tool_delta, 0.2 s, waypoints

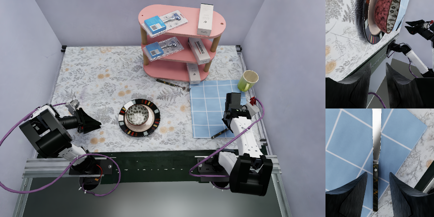R 367 906 374, 51 82 26, 50 -4 -87, 35. L -290 871 359, 82 42 39, 37 -91 20, 24. Camera 970, 2 89 46, 100 -2 0

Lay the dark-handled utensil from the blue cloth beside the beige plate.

R500497500502499501501 L501503500498501500501
